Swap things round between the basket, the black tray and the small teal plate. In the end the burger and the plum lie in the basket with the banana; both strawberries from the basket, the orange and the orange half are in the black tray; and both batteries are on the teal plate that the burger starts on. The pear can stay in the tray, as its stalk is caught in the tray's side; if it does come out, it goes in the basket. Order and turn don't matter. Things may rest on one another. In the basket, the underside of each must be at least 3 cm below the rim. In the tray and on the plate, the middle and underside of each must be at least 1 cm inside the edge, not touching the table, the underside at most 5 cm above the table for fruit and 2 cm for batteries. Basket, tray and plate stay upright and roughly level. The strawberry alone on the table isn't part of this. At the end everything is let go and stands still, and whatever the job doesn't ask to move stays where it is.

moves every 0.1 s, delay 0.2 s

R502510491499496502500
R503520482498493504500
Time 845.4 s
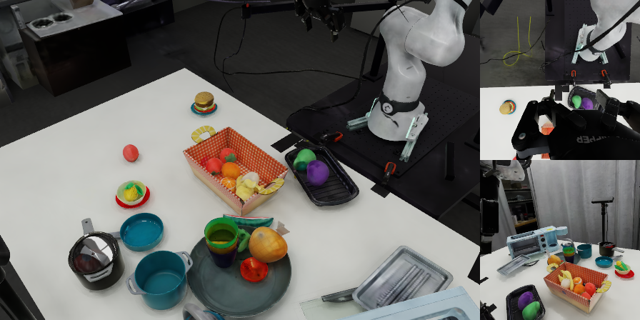C542 R556628516527594521567498426087e650551541

R505529472496489506500
R508534466495486507500
R510535464494485508500
R510527472495487507500
R510526472494487507500
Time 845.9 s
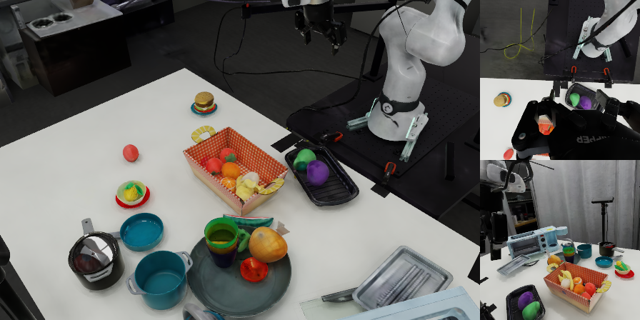C542 R556636509521595522573499432087e650552542

R509527471493487508500
R510531467493485509500
R510525473494488507500
R511527472494487507500
R509528470494487507500
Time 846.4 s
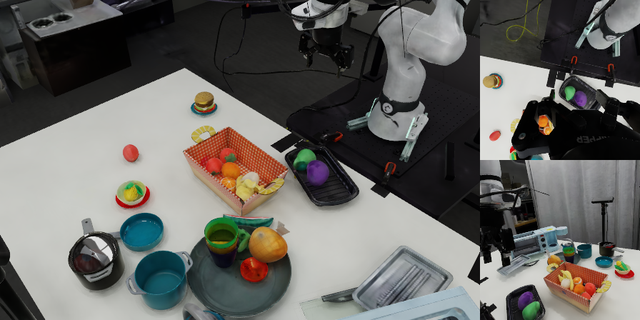C542 R558648499510598520583503444087e652553546

R509531467494485508500
R509525473495488506500
R509526473495487506500
R507527471495487507500
R507531468495485508500
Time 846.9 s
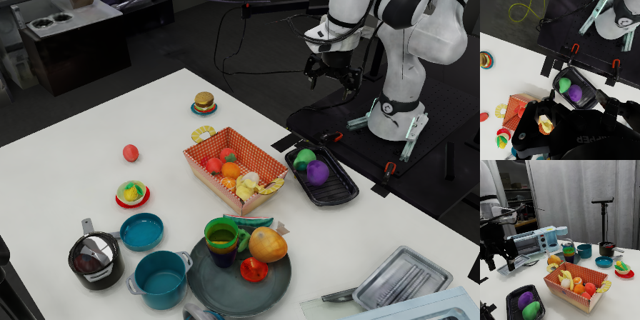C542 R561659488500599515590507456087e651554548

R507526474496487506500
R506529475497487506500
R504530473497486507500
R504535470497485508500
R504529476498487506500
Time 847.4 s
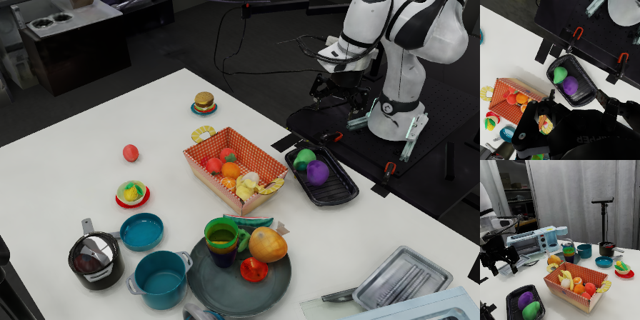C542 R563669478490599508594512469087e648553547

R502532480498490504500
R500532483499492504500
R498532485499493503500
R499531487500495503500
R498523491500497502500
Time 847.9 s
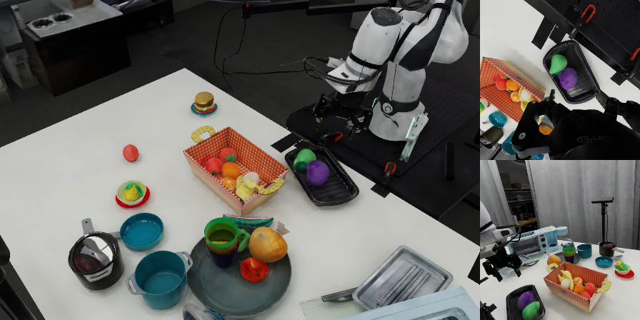C542 R565680470483598502597517482087e642549540

R496520495
R495516498
R494514499
R494512499e482497484
R494511498e482498485
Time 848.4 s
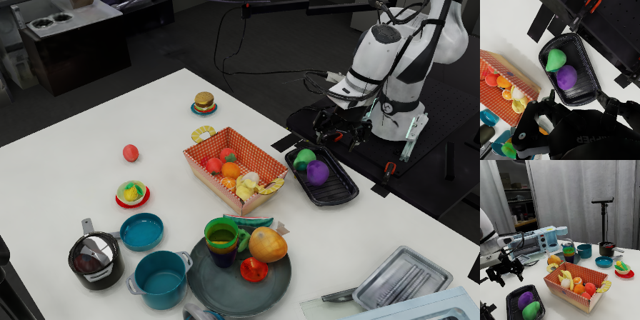C542 R565688467482598501597518487087e634546531

R494511498
R493510497
R493508497
R492505497
R492502498
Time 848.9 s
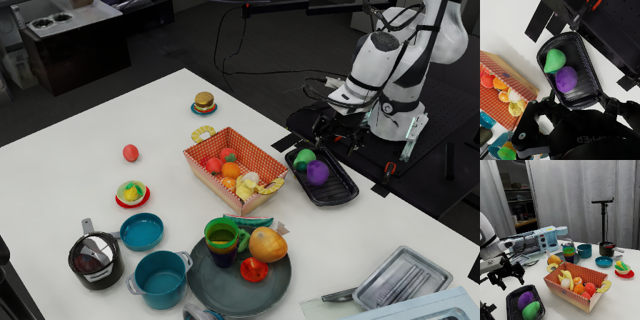C542 R565692467481598501597519487087e630546527

R492500498
R493499498
R493499498
R493499498
R493499498
R493499498
R493499498
R495500498
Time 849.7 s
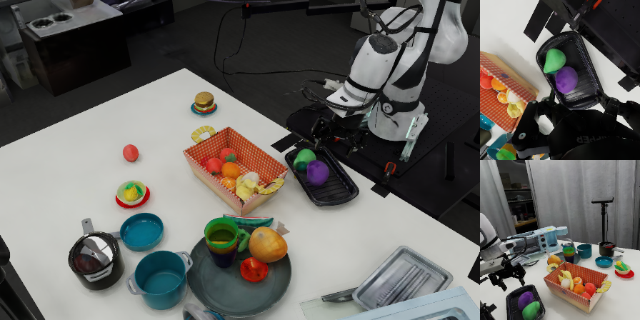C542 R565693467481598501597518487087e628545525

R497500499
hold
hold
hold
hold
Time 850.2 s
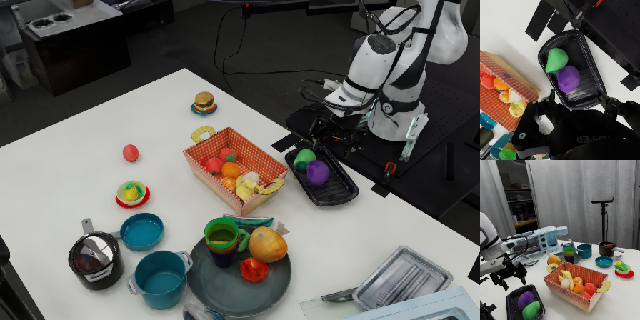C542 R563693467481598501597519486087e626545523

R495512501499503500500
R490525502499505500500
R488539503500505500500
R488549501500504499500
R493540497500503497500
R494537494499502496500
R493533492
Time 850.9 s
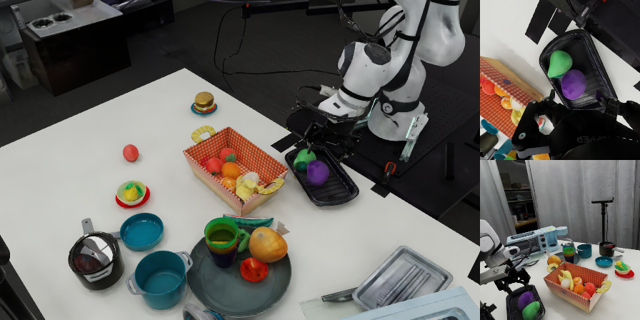C542 R560701469478597501596522482087e617546515

R493530492
R493528494
R493524495
R494519496
R495512495
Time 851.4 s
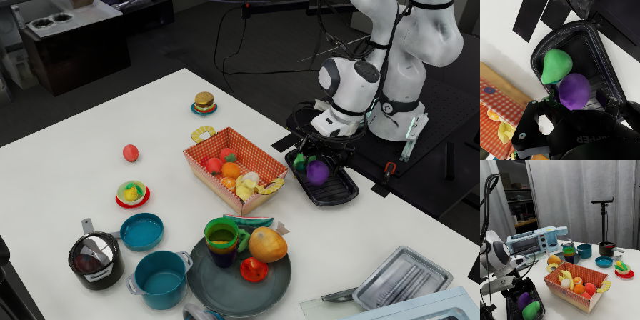C542 R558712469480598501596520481087e599551507

R497506495
R498501495
R498499496
R499497496499499501460
R499497496499499501460
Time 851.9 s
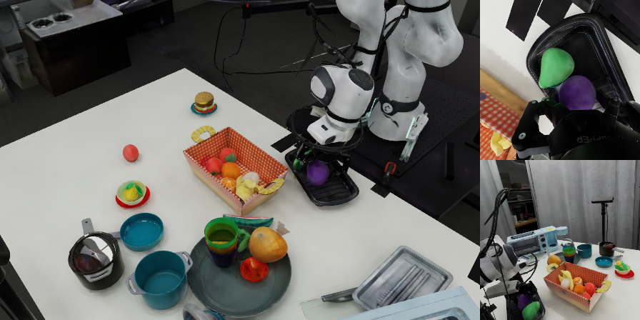C542 R557717469481598502596519480087e593554505

R499497497500500501460
R499498497500500501460
R499498497500500501460
R499498497500500501460
R499498497500500501460
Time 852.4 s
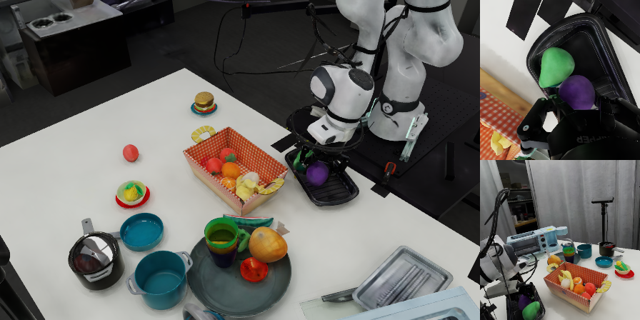C542 R557717468481598501596519480065e593555505

R499498497
R499498497
R499498497
R499498497
R504491499501499499490
R509485502502500498490
R512470504
R515457506
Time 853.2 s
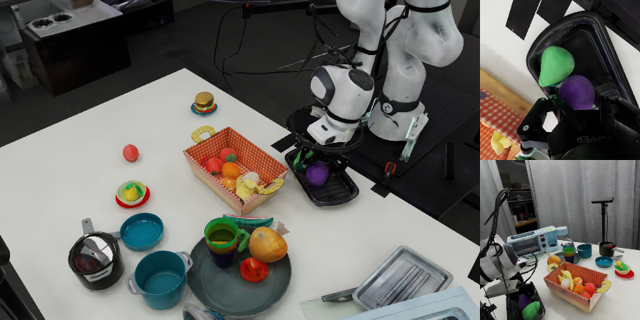C542 R557717467482598502596518479065e594554505

R513441509502497501490
R511432514502497502490
R510424517503496503490e610480565
R511420516503496502490e606490576
R510428512500497503490
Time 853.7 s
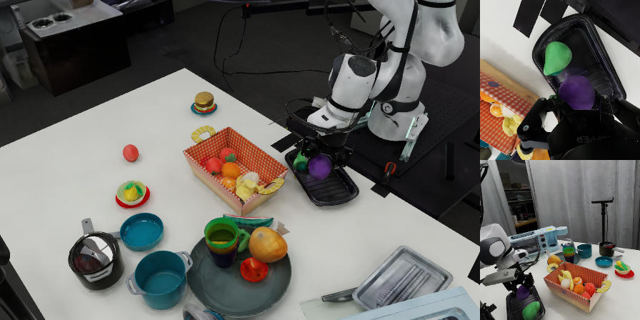C542 R557704465484599502596516478065e610548511

R508442509498497503490
R509465511499497501490
R510484513
R511496513501498498490
R511501512501498497490
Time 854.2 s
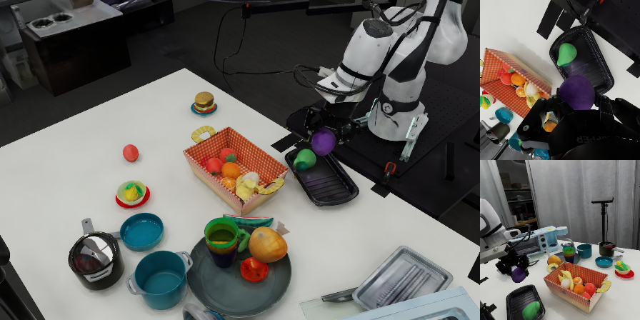C542 R556682464478598500595521479065e633546528

R510502511501499497490
R509501509501499497490
R509500509501498497490
R509500509501498497490
R509500509501498498490
R509500509501498498490
R509500509501498498490
R508500509501498498490
R508500508501498498490
R508500508501498498490
R508500508501498498490
R508500508501498498490
R496501505501497494490
R483501502500496491490
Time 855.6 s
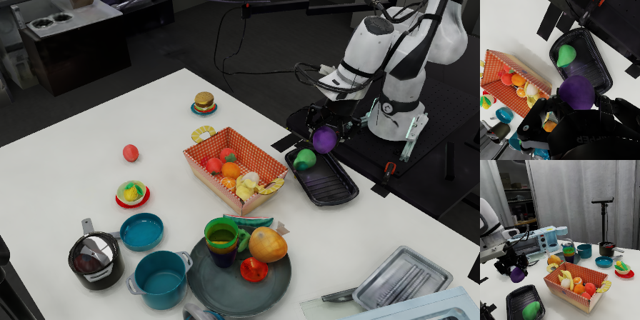C542 R557681465479598500596521479065e635546530

R468501497499496488490
R456502491500495486490
R450506488500495485490
R447509486501494484490
R445512485501494484490
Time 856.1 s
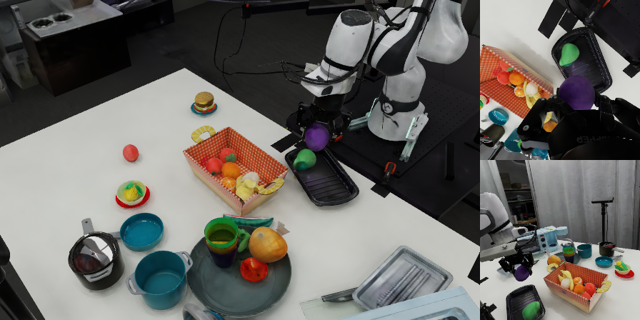C542 R550680465489599496598510483065e629546529

R444513485502494484490
R443513484502494484490
R443512484501494484490
R443512484501494484490
R444518485500493484490
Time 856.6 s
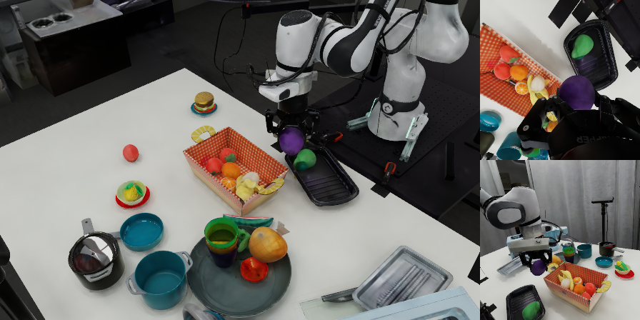C542 R533680461508600494599492489065e612547515

R444525486500493483490
R452527490500494485490
R466537492501496490490
R480542493501498494490
R491540494501499496490
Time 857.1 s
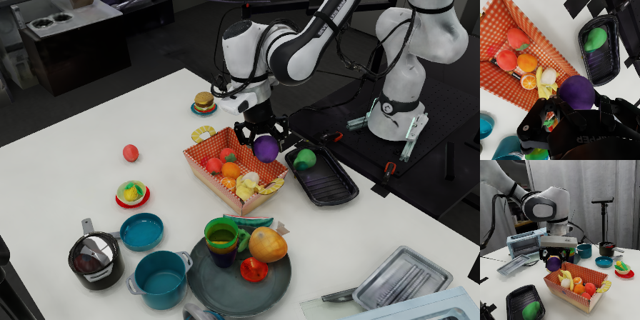C542 R518684456525597494597475496065e595555500

R497535495500499497490
R496530497
R495524498
R495522499
R496520500
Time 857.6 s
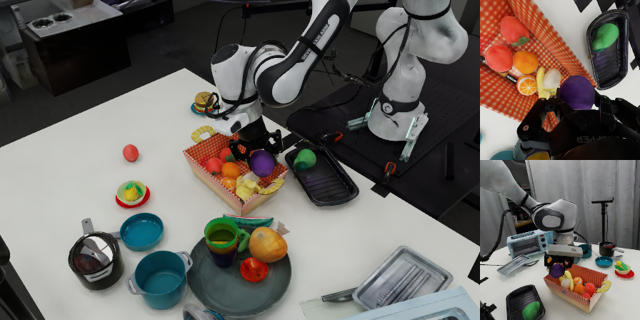C542 R517694454530595496595470498065e588561493

R497519501499501500490
R497518502
R499518503500501499490
R500517504
R501517504500501499490
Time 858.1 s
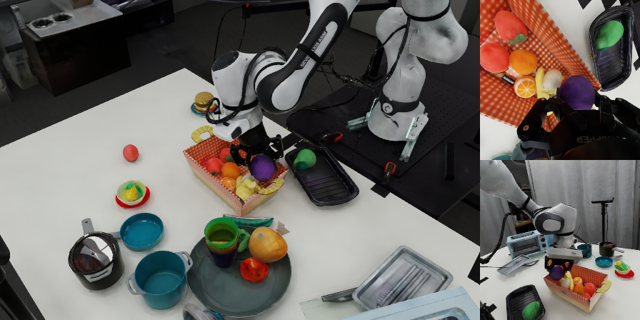C542 R518698454530595496595470498065e587562492

R500515503
R499513503
R498512503
R497511502
R497510502499501500516
